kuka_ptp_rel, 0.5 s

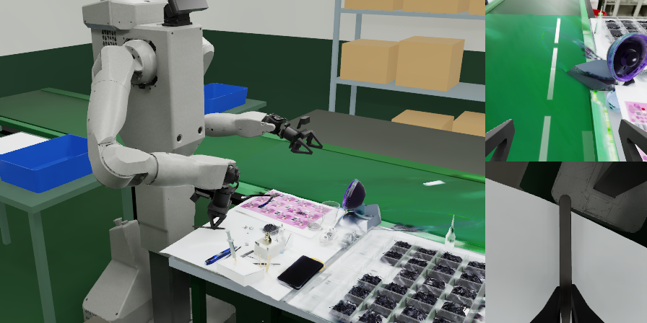R joints -51 -44 94 112 34 40 80, 314 -95 15, -24 -11 -97, -40 92 -1, 9. L joints -32 14 26 -123 19 27 15, 428 439 173, 94 0 -35, 0 -100 -2, 89. Camera 1367 -1445 880, -53 77 -34, 82 57 0

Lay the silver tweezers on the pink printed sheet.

R: PTP_REL {A1 -1.61, A2 -0.23, A3 -2.51, A4 1.86, A5 -6.48, A6 -9.08, A7 2.16}
R: GRIP(0.0)
